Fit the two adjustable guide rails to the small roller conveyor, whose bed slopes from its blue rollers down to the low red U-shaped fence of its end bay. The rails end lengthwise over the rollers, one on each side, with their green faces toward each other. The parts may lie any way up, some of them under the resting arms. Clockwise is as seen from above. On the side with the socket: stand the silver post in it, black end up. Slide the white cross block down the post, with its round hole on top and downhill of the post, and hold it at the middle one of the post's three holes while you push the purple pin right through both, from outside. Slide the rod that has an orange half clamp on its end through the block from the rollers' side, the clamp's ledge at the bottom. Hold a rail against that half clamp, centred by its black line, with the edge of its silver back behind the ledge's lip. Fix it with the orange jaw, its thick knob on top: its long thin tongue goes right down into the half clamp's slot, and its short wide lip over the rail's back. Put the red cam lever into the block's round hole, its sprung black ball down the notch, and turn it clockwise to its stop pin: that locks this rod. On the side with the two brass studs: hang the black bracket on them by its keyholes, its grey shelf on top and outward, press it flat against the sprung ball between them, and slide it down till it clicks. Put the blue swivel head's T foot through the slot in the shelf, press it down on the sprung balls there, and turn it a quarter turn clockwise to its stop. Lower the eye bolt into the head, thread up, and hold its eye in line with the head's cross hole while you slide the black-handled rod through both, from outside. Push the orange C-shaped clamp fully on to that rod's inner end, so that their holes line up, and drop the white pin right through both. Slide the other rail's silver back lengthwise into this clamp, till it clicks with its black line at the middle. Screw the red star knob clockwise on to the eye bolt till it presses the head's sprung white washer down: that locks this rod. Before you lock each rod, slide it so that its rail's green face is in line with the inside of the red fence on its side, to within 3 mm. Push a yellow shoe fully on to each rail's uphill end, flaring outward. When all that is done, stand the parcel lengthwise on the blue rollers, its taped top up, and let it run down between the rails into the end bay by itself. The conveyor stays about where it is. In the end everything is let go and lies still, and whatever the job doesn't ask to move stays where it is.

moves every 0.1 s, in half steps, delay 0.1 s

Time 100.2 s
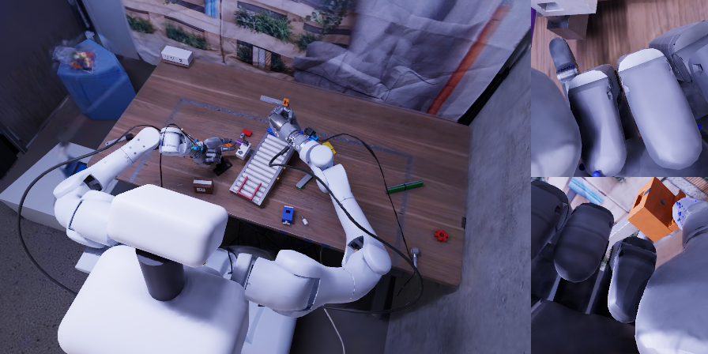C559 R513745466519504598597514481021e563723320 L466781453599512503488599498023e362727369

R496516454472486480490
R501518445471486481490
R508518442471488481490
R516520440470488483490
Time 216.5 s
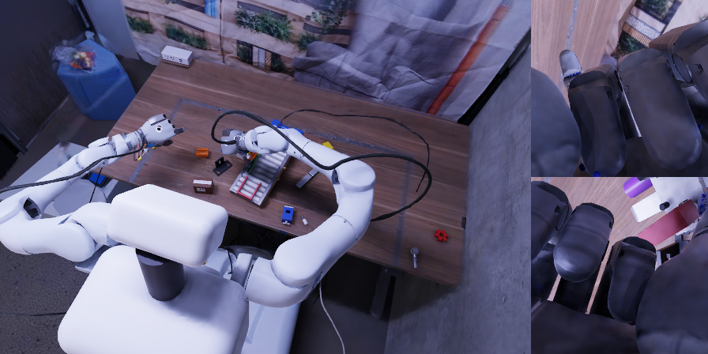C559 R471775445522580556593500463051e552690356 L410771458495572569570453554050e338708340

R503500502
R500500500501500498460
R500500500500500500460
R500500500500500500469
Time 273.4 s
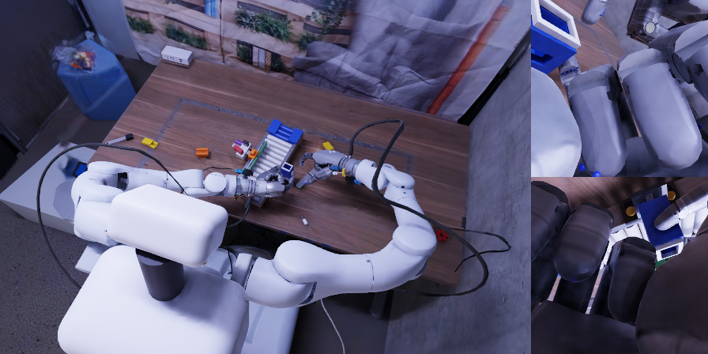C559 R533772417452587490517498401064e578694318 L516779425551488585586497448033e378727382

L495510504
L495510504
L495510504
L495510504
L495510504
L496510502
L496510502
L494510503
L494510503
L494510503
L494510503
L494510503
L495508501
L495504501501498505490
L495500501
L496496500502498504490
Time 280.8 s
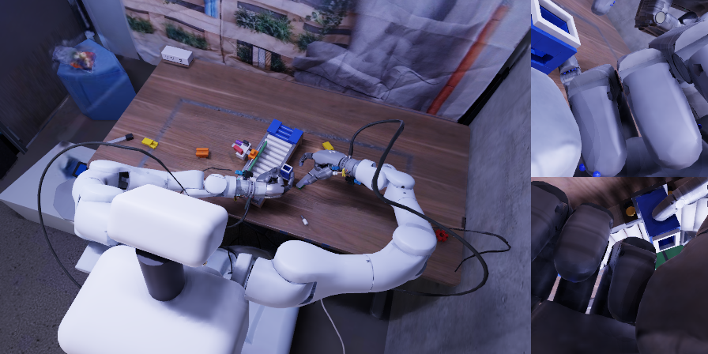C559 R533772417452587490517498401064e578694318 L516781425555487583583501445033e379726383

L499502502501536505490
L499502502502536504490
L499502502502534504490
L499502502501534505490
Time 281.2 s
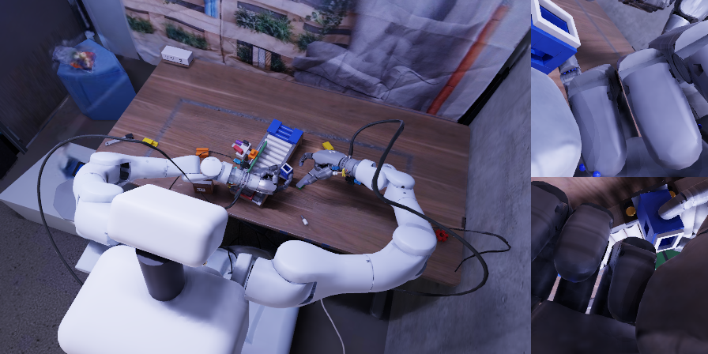C559 R533772417452587490517498401064e578694318 L515781425574487566567504426033e381722388

L499502502501536505490
L501502503503536506490
L501504503504536505490
L501504503502522504490
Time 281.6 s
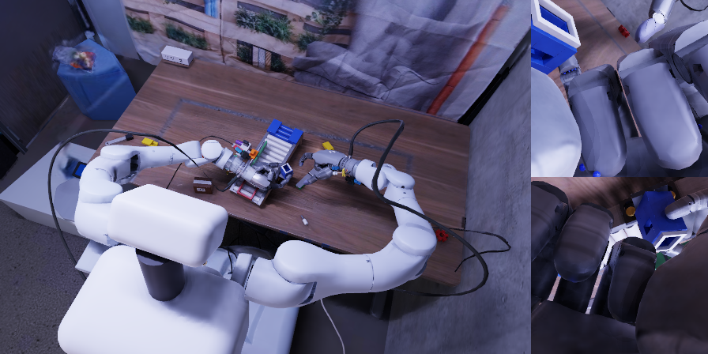C559 R533772417452587490517498401064e578694318 L515781425589489545546507411033e388720392

L502504501502506501490
hold
hold
hold
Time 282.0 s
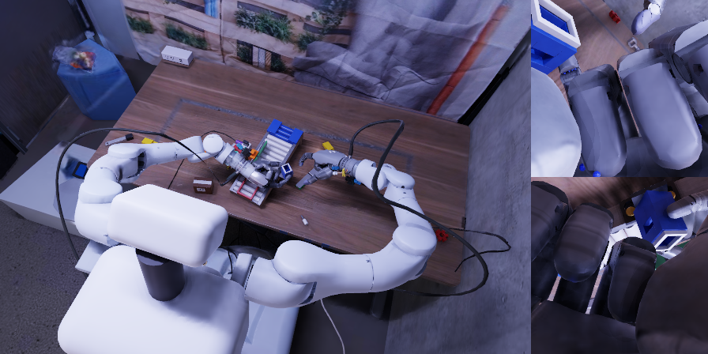C559 R533772417452587490517498401064e578694318 L515781425591489539540508409033e393720393

hold
L500502500499500502517
L500502500499500502517
L500504500499500502515
hold
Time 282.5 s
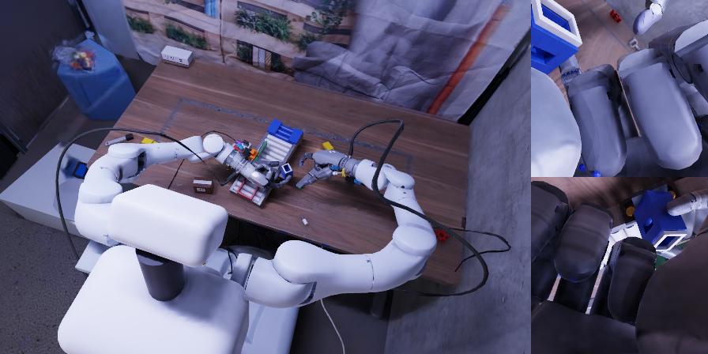C559 R533772417452587490517498401064e578694318 L515782426591490539540508409043e393720393

hold
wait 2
L497500498
L492500498
L484500496
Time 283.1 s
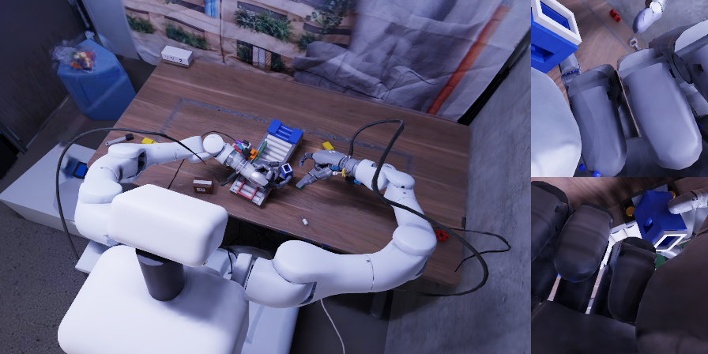C559 R533772417452587490517498401064e578694318 L515782425592490539540508409044e393720393

L481502494
L484504496
L487504495e491484508
L485502494e490482510
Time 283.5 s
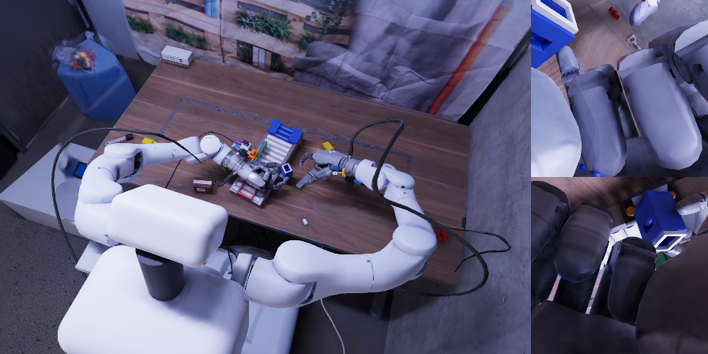C559 R533772417452587490517498401064e578694318 L513782424592490539540508409044e390720393

L482502495
L483502497
L488500498
L494500499
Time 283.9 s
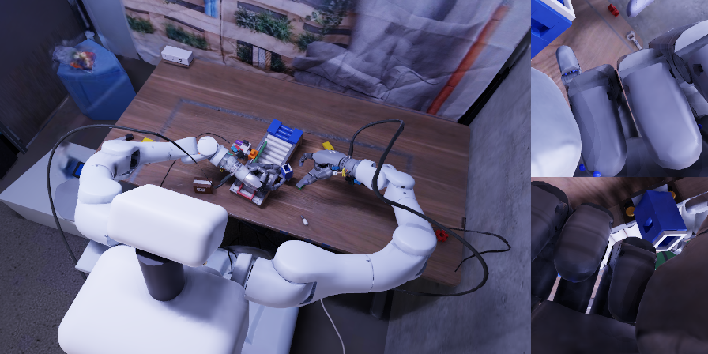C559 R533772417452587490517498401064e578694318 L510782423592491539540508409044e388717394

hold
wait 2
L488494493492494498500
L477488487486488497500
L466488483481484496500
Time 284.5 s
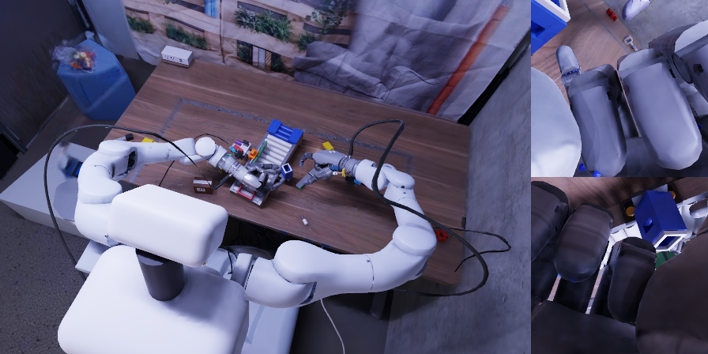C559 R533772417452587490517498401064e578694318 L509781422590490542542505410044e385717393

L463486481480482495500
L459484479479482497500
L458484476477482496500
L456482477475480495500
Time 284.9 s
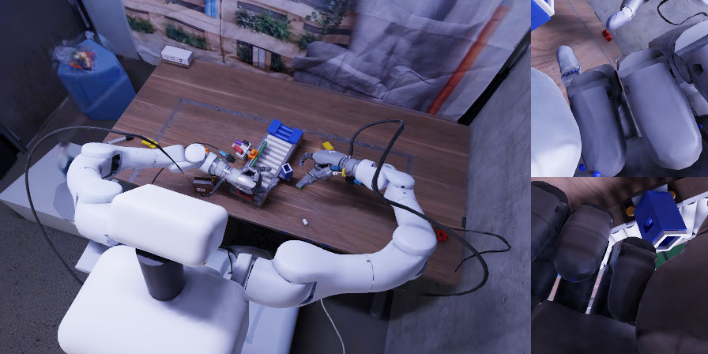C559 R533772417452587490517498401064e578694318 L502777419584494554553490416044e374715389

L457484475474478497500
L458484476476480498500
L464486479480484495500
L470490483483488497500
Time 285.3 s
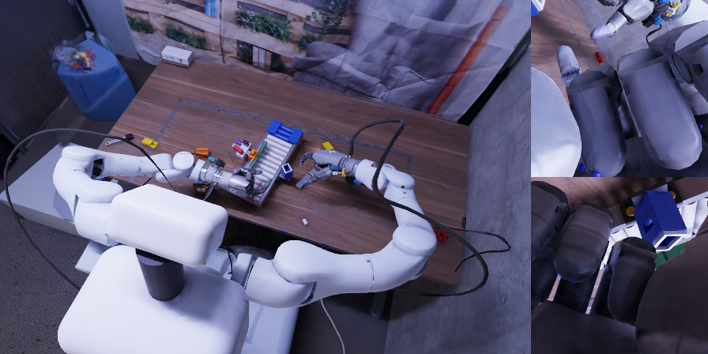C559 R533772417452587490517498401064e578694318 L495773415575502566564475427044e364712384

L481496489491494500500
L486494492494494499500
L487494495492492498500
L486494492491492500500
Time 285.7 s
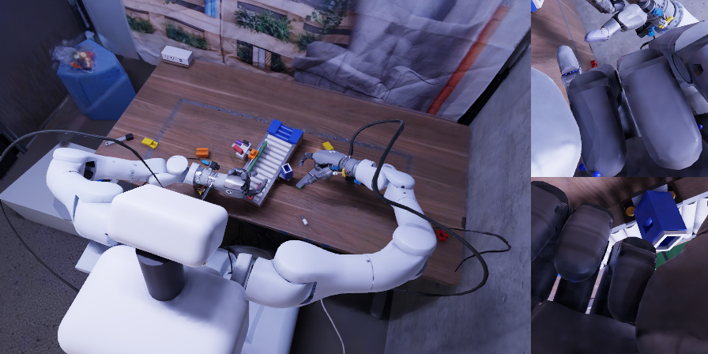C559 R533772417452587490517498401064e578694318 L491772413572505570568469433044e360710382

L486496492491494500500
L486494492492494498500
L486496492492494498500
L490496494494494499500
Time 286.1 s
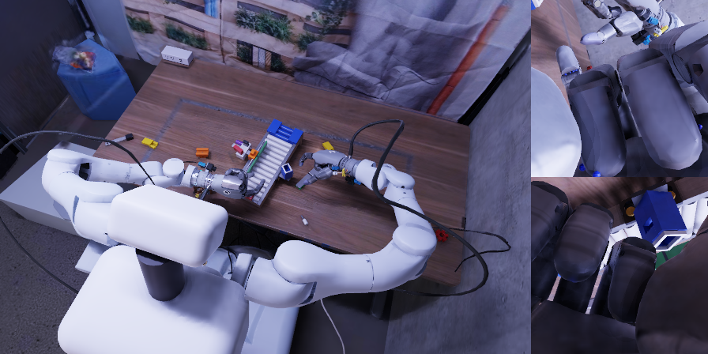C559 R533772417452587490517498401064e578694318 L489770411568509572570465438044e357709380

L495498497
hold
hold
hold
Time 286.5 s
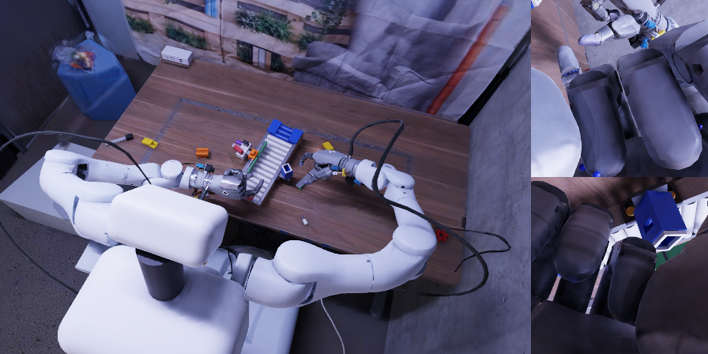C559 R533772417452587490517498401064e578694318 L488770411567510573571463440044e356708379

R487494511506492490496
R474490522514484480500
R460476535519478479494
R460474537519478479500
R460476537517480478494
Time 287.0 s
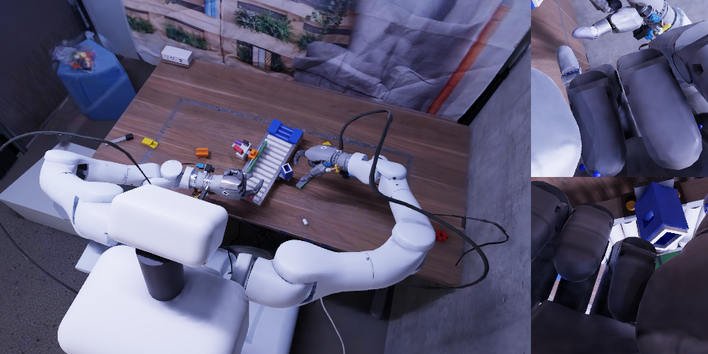C559 R529772419463593492526502403060e578693320 L488770411567510574571463440044e356708379

R461476535517480478500
R467498525513484485500
R475518516508490491500
R484528507504496493500
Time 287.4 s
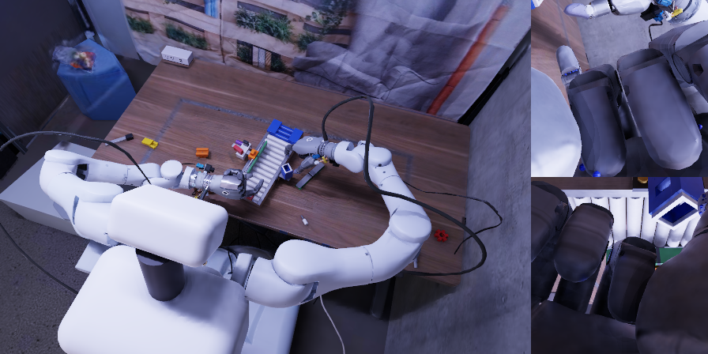C559 R522770426478597499539508408052e576691325 L488770411567510574571463440044e356708379

R489524503
R491520500
R494518499
R498518499
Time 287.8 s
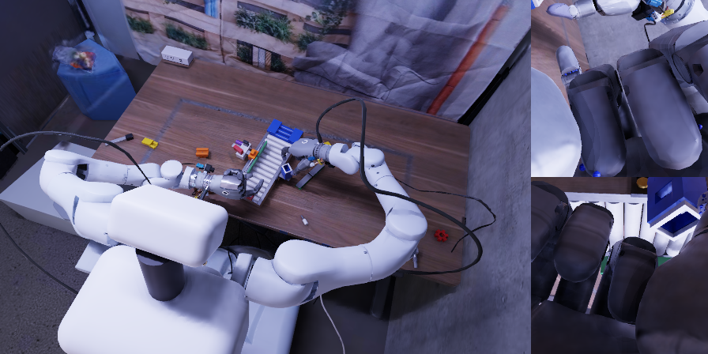C559 R519775427481598500541508409052e575693327 L488770411567510574571463440044e356708379

R498518499
R498518499
R498518499
R498514499
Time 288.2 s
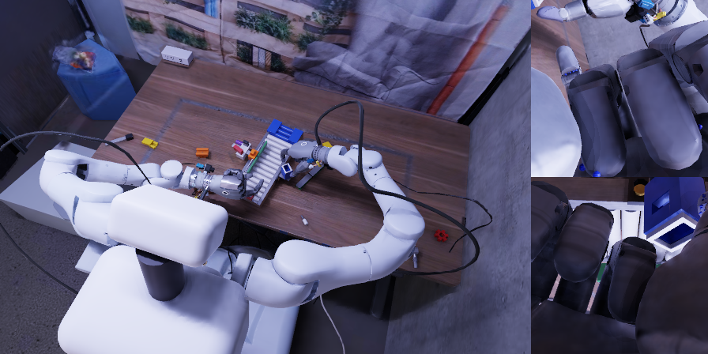C559 R519778427481598500541508409052e574694328 L488770411567510574571463440044e356708379

R498508499
hold
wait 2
R498508499502510501500
R498514499502522504500
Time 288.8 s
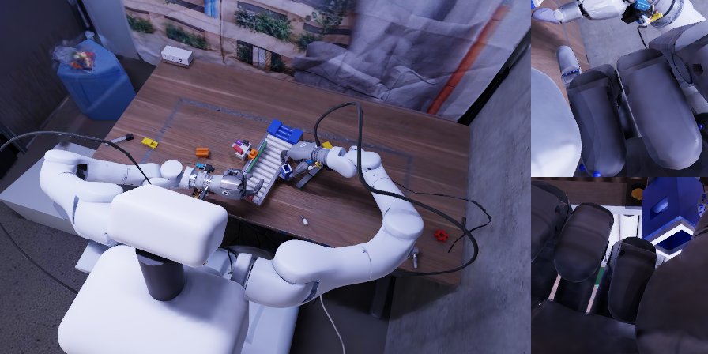C559 R519779427481598501539508408052e574695327 L488770411567510574571463440044e356708379

R496512491501516505500
R493512489501514505500
R494512494502520504500
R493512492501516503500
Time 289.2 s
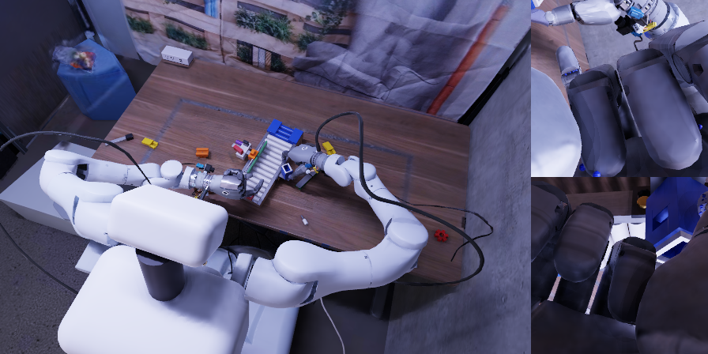C559 R519782427479598506526511404052e576696322 L488770411567510574571463440044e356708379

R492510491500512504500
R494508494501514505500
R496508495501512503500
R495508493499508502500
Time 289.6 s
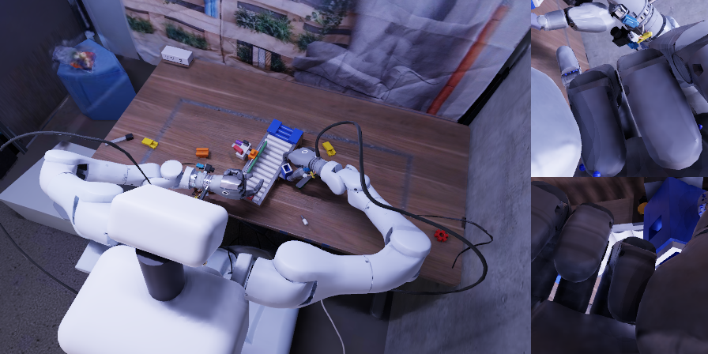C559 R518784427478597509516513402052e577697317 L488770411567510574571463440044e356708379

R496502495
hold
R498500499501500503460
R500500500502500501460
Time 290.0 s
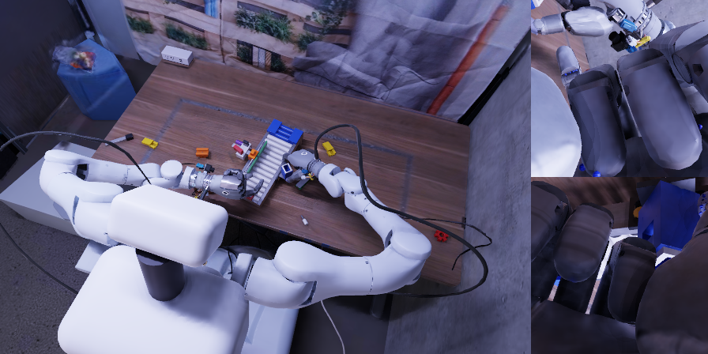C559 R518784426477597509514512402052e577698316 L488770411567510574571463440044e356708379

R503500499500500500469
R500500500500500500469
R500500500500500500469
hold
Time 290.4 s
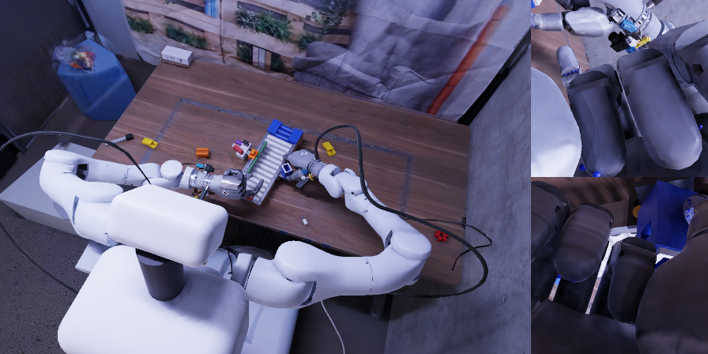C559 R518784426477597510514513402034e578698316 L488770411567510574571463440044e356708379

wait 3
R500502500498514499490
R498506499497528498490
R498506499497534501490
R499506497498534503490
R500506496500534504490
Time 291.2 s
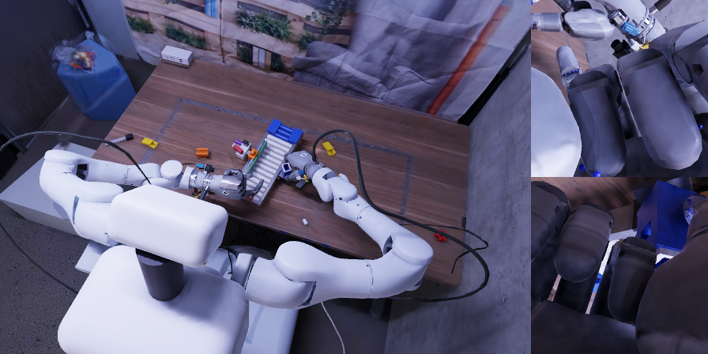C559 R517784426478597513496512401034e578698313 L488770411567510574571463440044e356708379

R500506496501534503490
R499506495501534503490
R499506495501534503490
R500506496500534504490
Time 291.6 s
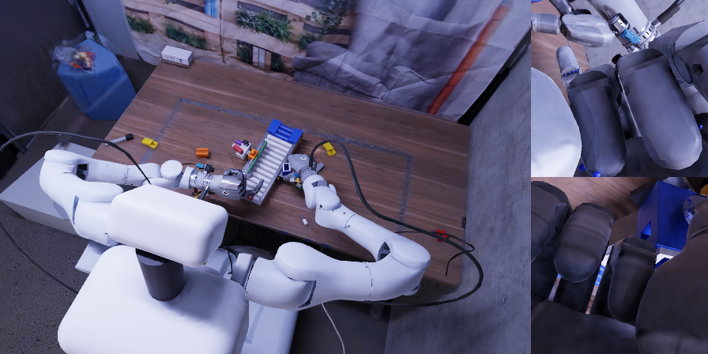C559 R517784426480596518475513404034e577701311 L488770411567510574571463440044e356708379

R498506496500534504490
R498506496500534504490
R498506496501532503490
R499506497499518502490
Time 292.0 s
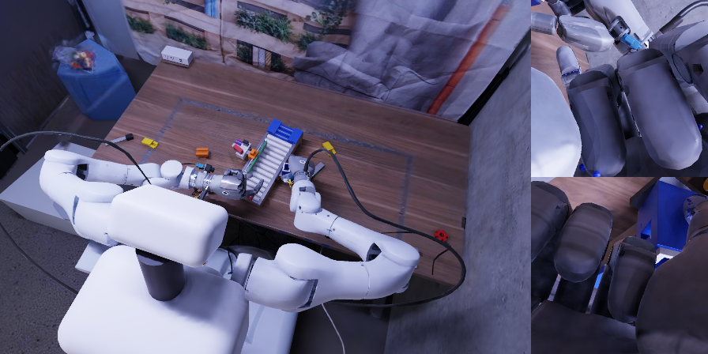C559 R517784426482595524450513414034e574708314 L488770411567510574571463440044e356708379

R499506497499506502490
R501506498
R501506498
R501506498
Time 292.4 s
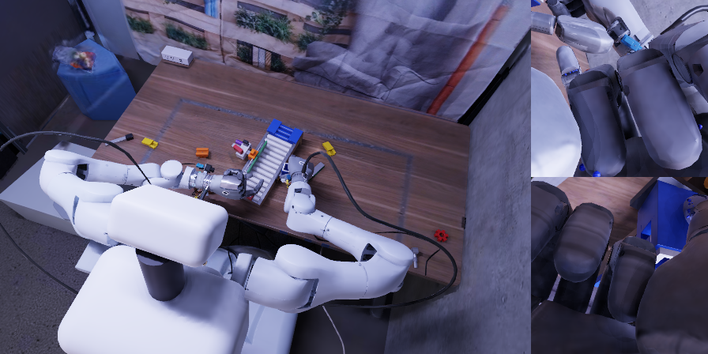C559 R517784426483595526446513417034e572712316 L488770411567510574571463440044e356708379

R501506498
R501506498
R501506498
R501506498
R501506498
R501506498
R501506498
R501506498
R500508500500512504490
R499510502501522505490
R499508502501526505490
R500500500500500500490
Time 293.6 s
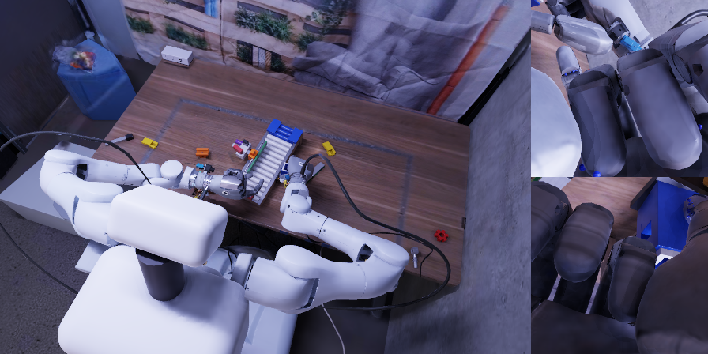C559 R517784426484595528439513422034e571714316 L488770411567510574571463440044e356708379

R500500500500500500490
R510504506
R510502506
R509502505
